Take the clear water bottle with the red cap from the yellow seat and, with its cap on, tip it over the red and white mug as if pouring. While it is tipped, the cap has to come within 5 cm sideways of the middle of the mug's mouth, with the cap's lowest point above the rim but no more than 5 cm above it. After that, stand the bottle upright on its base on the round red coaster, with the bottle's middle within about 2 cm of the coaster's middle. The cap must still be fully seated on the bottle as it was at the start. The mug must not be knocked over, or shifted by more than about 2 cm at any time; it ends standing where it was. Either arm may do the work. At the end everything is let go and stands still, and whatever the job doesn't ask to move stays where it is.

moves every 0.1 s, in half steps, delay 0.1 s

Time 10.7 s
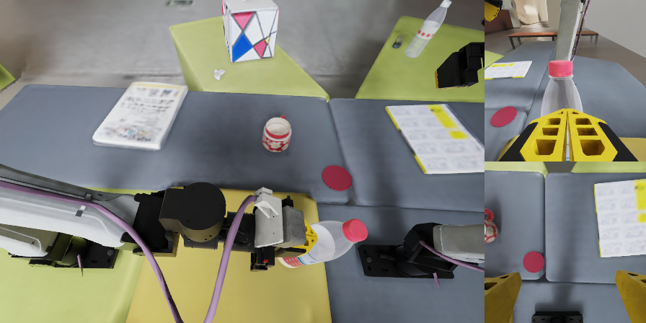C557 R610567339501589545600503491094 L534589270599512492492503400014

L502504501500500500540
L502504501500500500540
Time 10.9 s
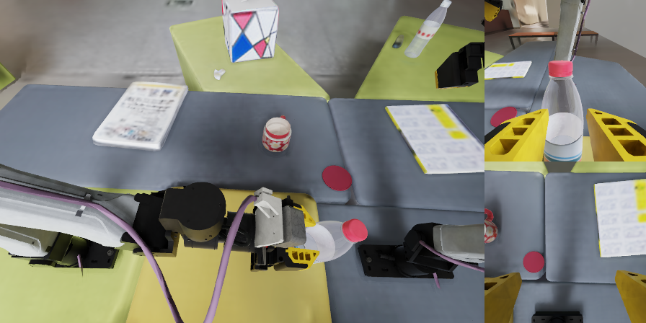C557 R610567339501589545600503491094 L534589270599512492492503400046

L501504503500500500540
L502504501500500500528
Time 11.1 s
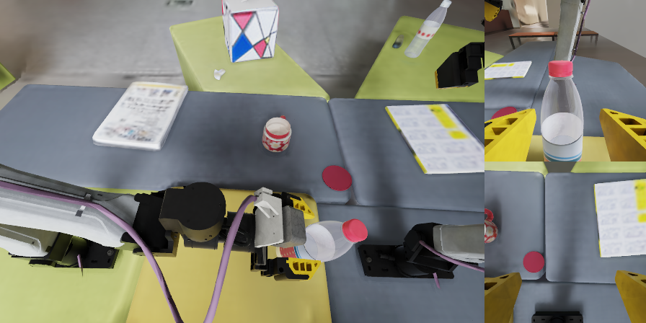C557 R610567339501589545600503491094 L534589270599512492492503400081

L502504501500500500512
hold
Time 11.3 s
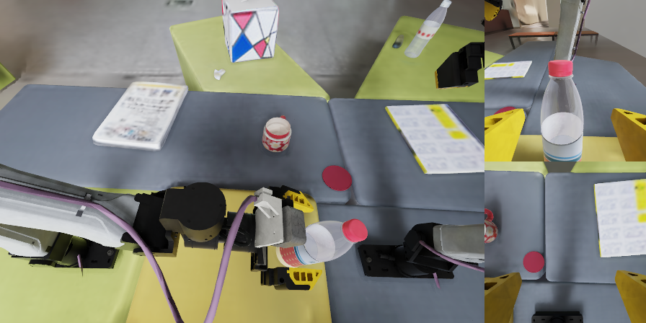C557 R610567339501589545600503491094 L534589270599513492492503400093

hold
hold
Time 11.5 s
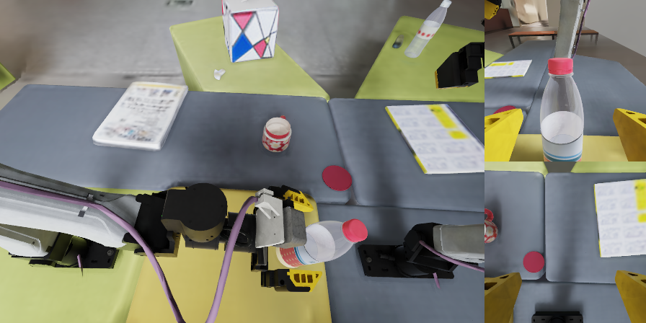C557 R610567339501589545600503491094 L534590270599513492492503400093

L500496500
hold
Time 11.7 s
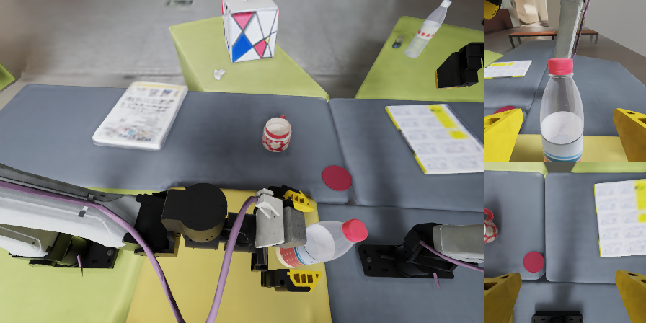C557 R610567339501589545600503491094 L534590270599513492492503400093

hold
hold
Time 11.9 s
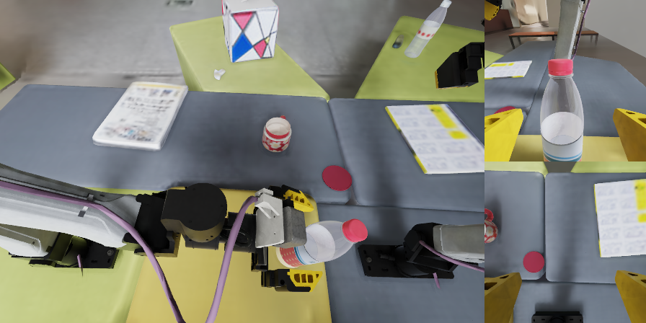C557 R610567339501589545600503491094 L534589270599512492492503400093

hold
L501514503501500507500
L504528506500500515500
L508534508501500522500
L508542506502502529500
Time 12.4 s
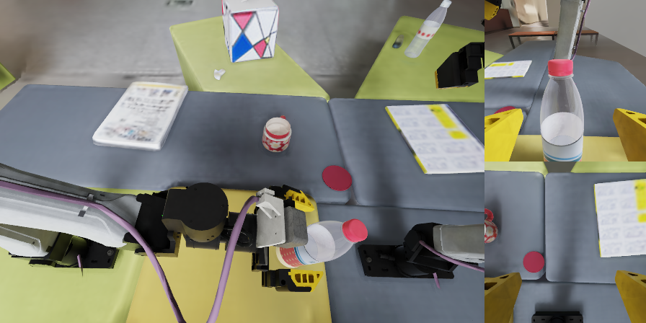C557 R610567339501589545600503491094 L535590270599514492492503400093

L508546506503502534500
L508550506502500536500
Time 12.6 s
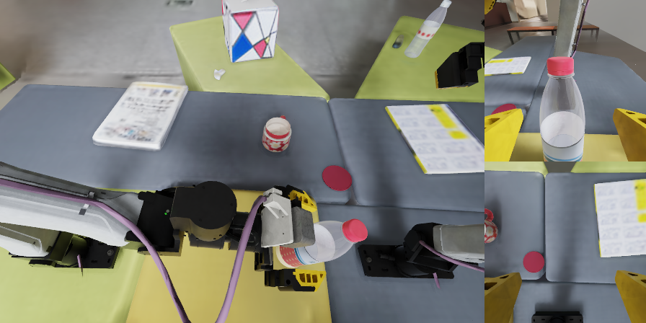C557 R610567339501589545600503491094 L536591271598519492491504400093

L511556505502500536500
L511562505501500538500
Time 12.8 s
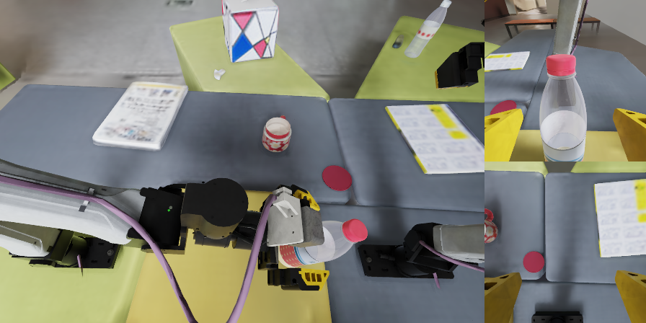C557 R610567339501589545600503491094 L537592271596525492491503400093

L511564505501500531500
L509560504502500525500
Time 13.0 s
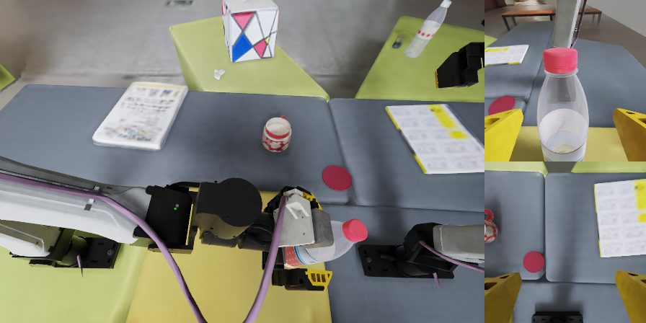C557 R610567339501589545600503491094 L539595271595531492491503400093

L507552505500500520500
L507542505500500515500
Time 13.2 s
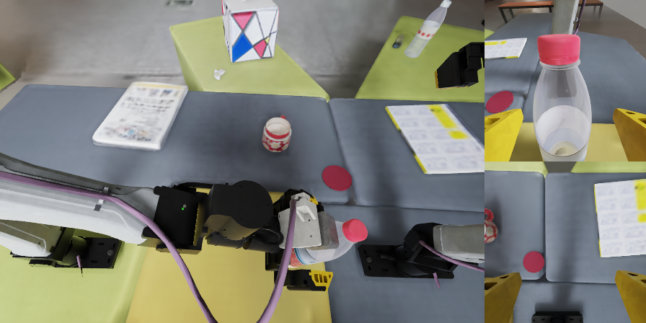C557 R610567339501589545600503491094 L540599271593535492491503400093

L507528505500500511500
L507522505501500507500
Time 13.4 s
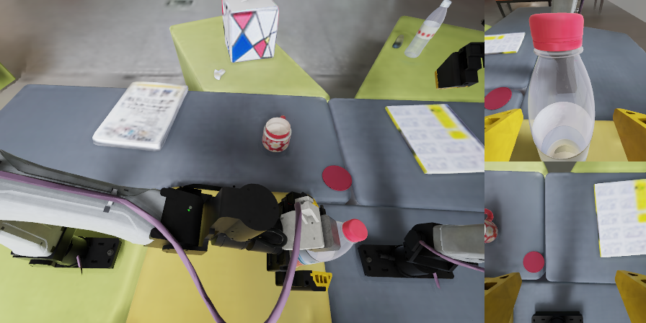C557 R610567339501589545600503491094 L541601271593537492491503400093

L509522504499500506500
L509526504499500506500
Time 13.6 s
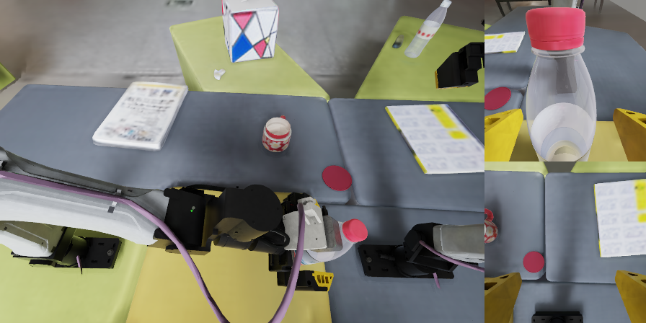C557 R610567339501589545600503491094 L541602271592537492490503400093

L509522504
L505516504
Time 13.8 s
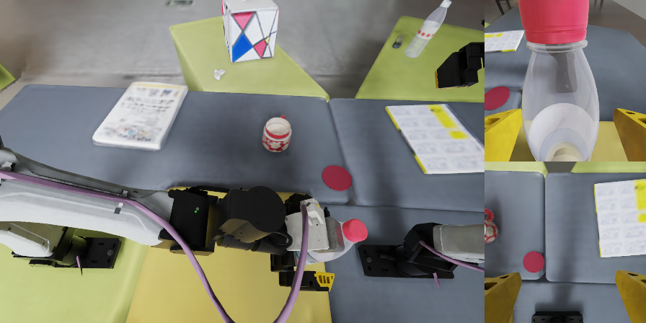C557 R610567339501589545600503491094 L542604271592539492490503401093

L502508505
L500504504
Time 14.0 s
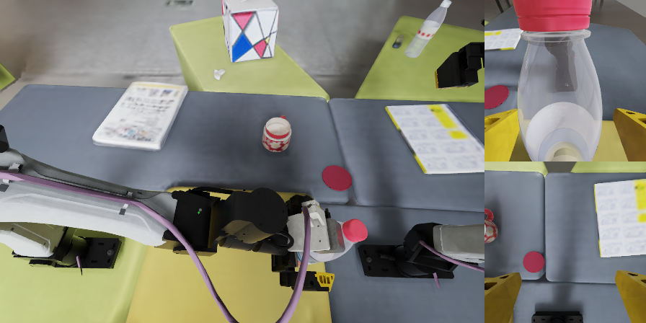C557 R610567339501589545600503491094 L542604271592539492490503401093

L498504504
L498506504
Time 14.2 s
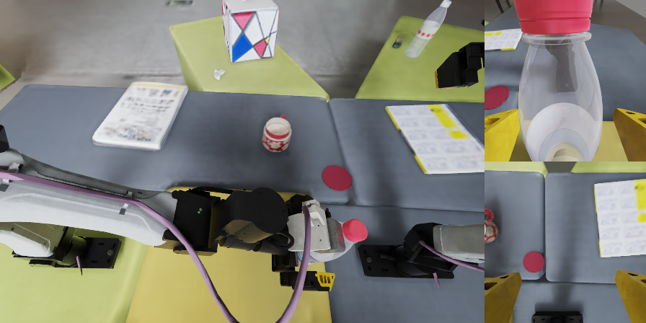C557 R610567339501589545600503491094 L543604271592539492491503400093

L499506502
L497506501
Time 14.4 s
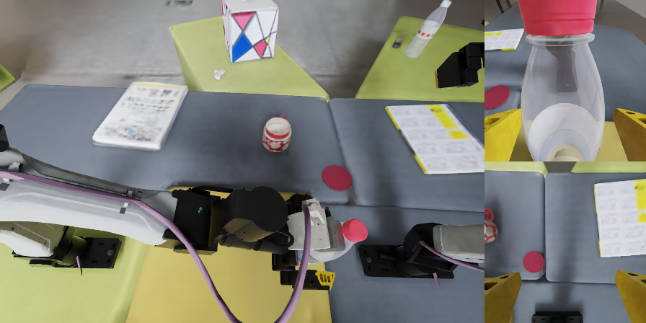C557 R610567339501589545600503491094 L543604271592539492491503400093

L498506499
L498506499
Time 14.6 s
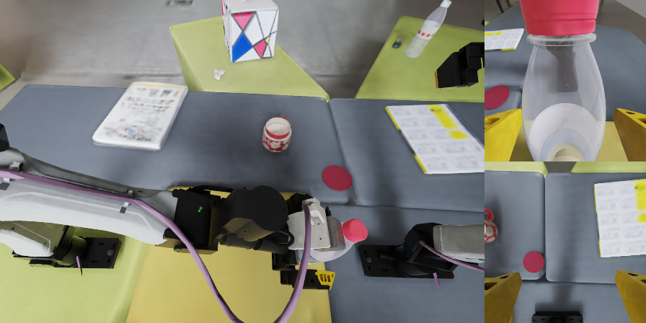C557 R610567339501589545600503491094 L543604271592539492490503400093

L498504499
L498504499
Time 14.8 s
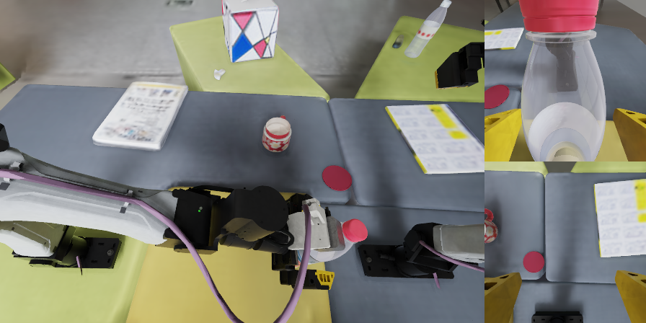C557 R610567339501589545600503491094 L542604271592539492490503400093

hold
hold
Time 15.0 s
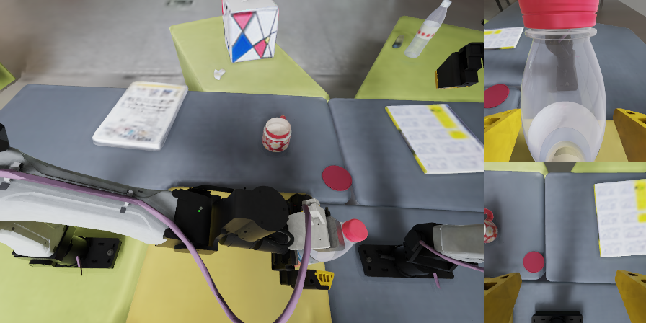C557 R610567339501589545600503491094 L542604271592540492490503400093

hold
L500502500500500500460
L500502500500500500460
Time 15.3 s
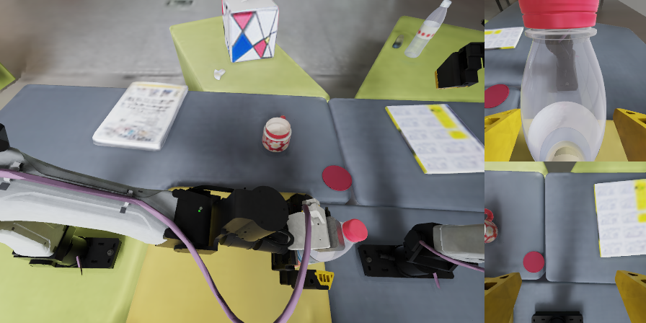C557 R610567339501589545600503491094 L542604271592540492490503400075

L500502500500500500460
L500502500500500500460
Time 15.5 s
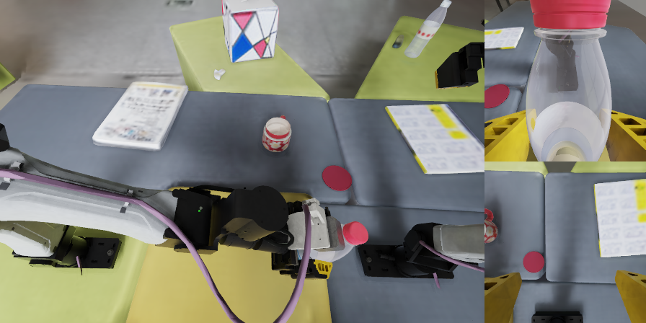C557 R610567339501589545600503491094 L542604271592539492490503400064

L500502500500500500460
L500502500500500500460
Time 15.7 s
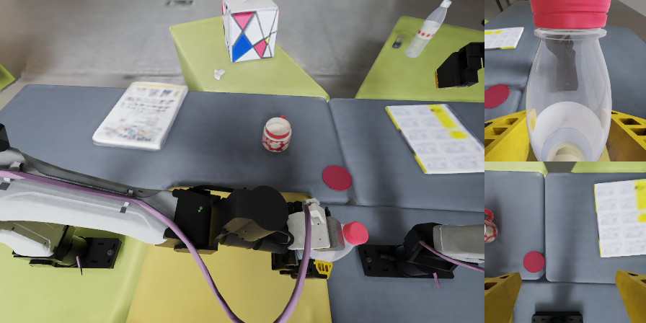C557 R610567339501589545600503491094 L542604271592540492490503400064

L499478502500500491490
L499452506499500482490
L499434513499500467490
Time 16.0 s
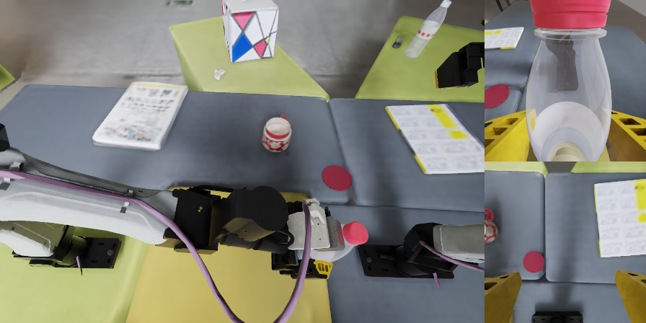C557 R610567339501589545600503491094 L542604271592539492490503400064

L497416521497500453490
L496400533497498446490
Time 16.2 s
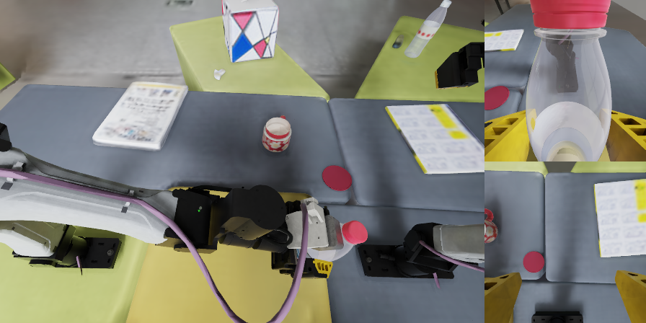C557 R610567339501589545600503491094 L543604272594534491490502401064

L497384542498498445490
L498388534499498453490
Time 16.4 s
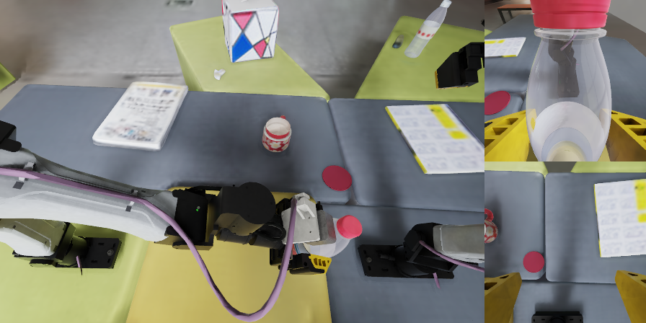C557 R610567339501589545600503491094 L542603275596528492491502400064

L500392520500498461490
L500398500500502465490
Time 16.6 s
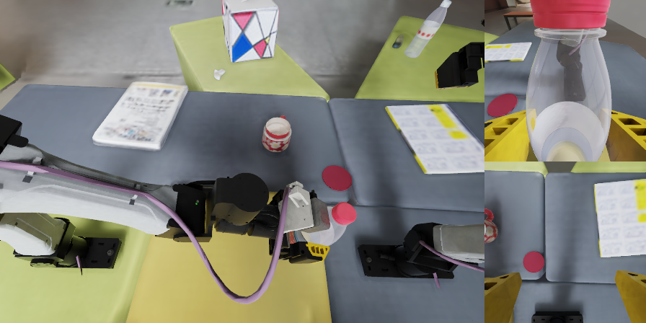C557 R610567339501589545600503491094 L543601279597524494493502400064

L499406493500502470490
L497410492500502471490
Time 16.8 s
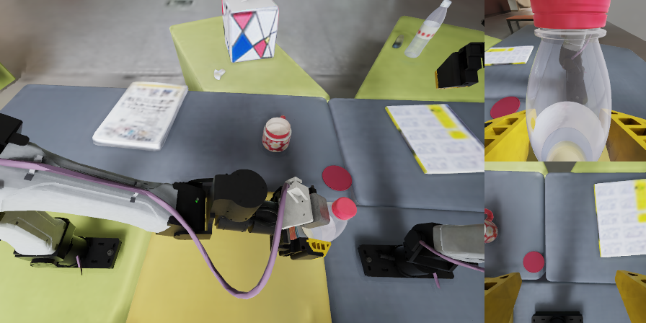C557 R610567339501589545600503491094 L543600279597523493493502400064

L496412494501502472490
L496416494501502474490
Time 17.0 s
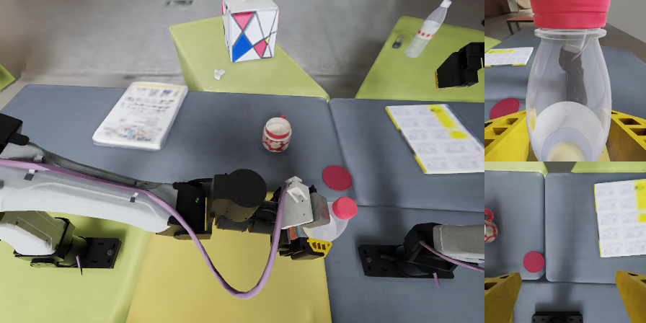C557 R610567339501589545600503491094 L543598279597521493493502400064

L498428495502502477490
L499454497500500485490
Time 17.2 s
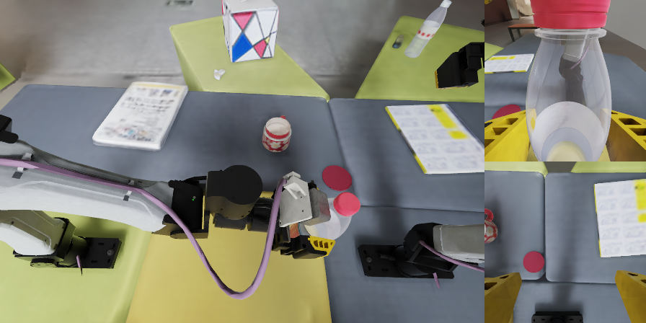C557 R610567339501589545600503491094 L543591278599514493492503400064

L501484498501500494490
L501508498
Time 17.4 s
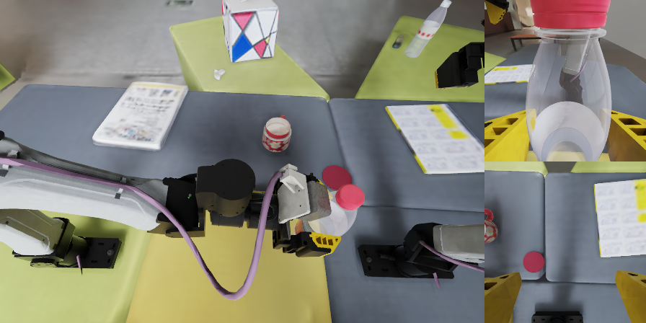C557 R610567339501589545600503491094 L543587278599509493492503400064

L501514498
L503514499
